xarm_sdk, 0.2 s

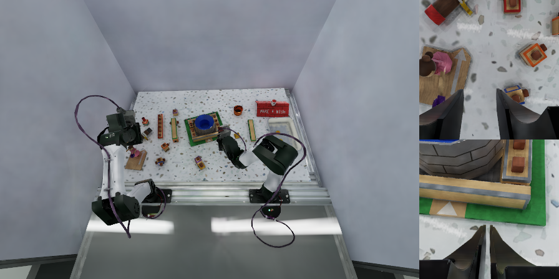R 316 -55 56, 88 37 -31, 39 -92 -1, 3. L 236 357 200, 64 11 -76, 15 -99 -2, 28. Camera -208 -47 932, 51 5 -86, 1 -100 -5
right.set_servo_cartesian([316.5, -54.7, 55.9, -177.7, -72.0, 20.6])
right.set_gripper_position(28)
left.set_servo_cartesian([235.9, 357.1, 200.4, -178.7, -40.8, 7.8])
left.set_gripper_position(278)

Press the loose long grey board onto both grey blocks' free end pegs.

right.set_servo_cartesian([338.5, -62.0, 31.8, -181.7, -69.8, 22.1])
right.set_gripper_position(39)
left.set_servo_cartesian([235.9, 357.1, 200.3, -178.7, -40.8, 7.8])
left.set_gripper_position(282)
